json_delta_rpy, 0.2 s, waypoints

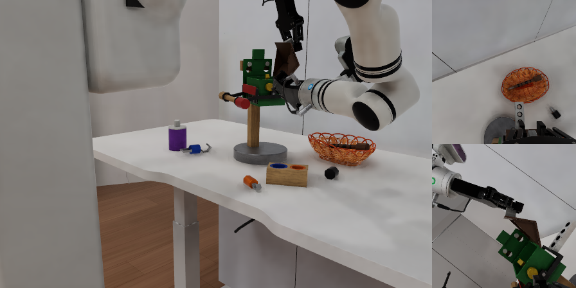R 358 -83 193, 43 90 -2, 57 -30 -77, 0. L 464 -52 287, 28 -12 -95, -43 -90 -1, 24. Camera -362 -607 282, 69 68 -24, 70 -71 0

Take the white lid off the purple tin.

{"right": {"position": {"x": 0.0, "y": 0.1, "z": 0.1}, "rotation": {"roll": 0.1, "pitch": 0.0, "yaw": 0.0}}, "left": {"position": {"x": 0.5, "y": -0.4, "z": 3.4}, "rotation": {"roll": 0.0, "pitch": -0.3, "yaw": -0.3}, "grip": 0.39}}
